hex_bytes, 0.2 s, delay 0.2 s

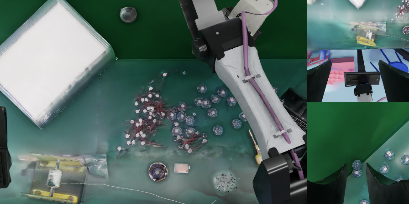R 165 912 391, 44 77 46, 72 0 -69, 33. L -244 637 107, 2 88 47, 100 -3 1, 87. Camera 945, 1 96 29, 100 -1 0

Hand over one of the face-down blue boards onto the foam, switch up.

7CA7FE8327EB7F87F0A33800800800800800800000
